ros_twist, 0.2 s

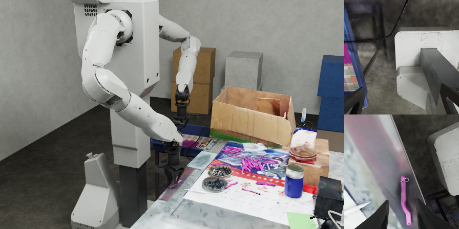R 367 -308 35, 0 -1 -100, -91 42 -1, 33. L 224 201 72, -2 0 -100, -1 -100 0, 89. Base. Camera 885 -1673 888, -34 88 -34, 93 36 0

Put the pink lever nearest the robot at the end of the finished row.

right_twist: {linear: {x: 0.005, y: -0.005, z: -0.025}, angular: {x: -0.02, y: 0.00, z: -0.01}}
right_gripper: {position: 0.033}
left_twist: {linear: {x: 0.000, y: 0.000, z: 0.000}, angular: {x: 0.00, y: 0.00, z: 0.00}}
left_gripper: {position: 0.089}
cmd_vel: {linear: {x: 0.000, y: 0.000}, angular: {z: 0.00}}
